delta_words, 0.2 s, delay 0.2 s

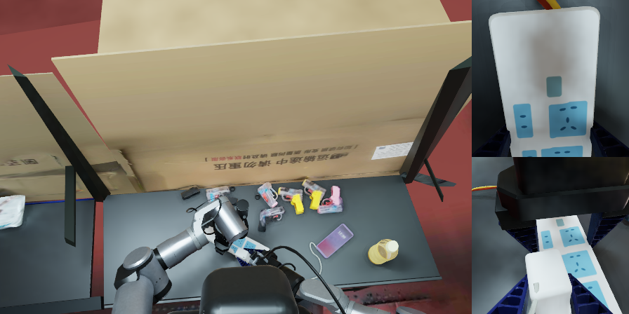R 8 1300 224, -71 43 55, 61 0 79, 35. L -37 1347 284, -4 100 2, 49 0 87, 69. Camera 1365, -1 91 41, 100 1 0

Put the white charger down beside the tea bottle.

R left 4 up 22 away 1 tipaway 1 ccw 1 tipleft 1 close 35 L left 4 down 1 away 2 tipleft 1 close 41
